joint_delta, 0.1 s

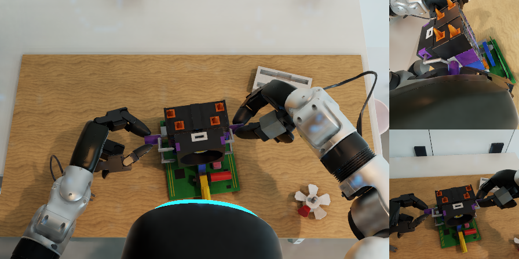R joints -54 -35 48 14 27 60 21, 315 -40 108, -37 81 -45, 86 12 -50, 13, tips -30 75 133, -27 95 125, -56 40 57. L joints 5 36 -15 -10 -17 13 6, 284 109 108, 24 -94 -26, 97 25 1, 13, tips 0 73 129, 3 93 132, 43 42 57. Camera 0 0 859, 38 4 -92, 9 -100 -1

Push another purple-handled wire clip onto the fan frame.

R500500500500500500500487t500500500i500500500m500500500 L496496495498503503503487t500499500i500500500
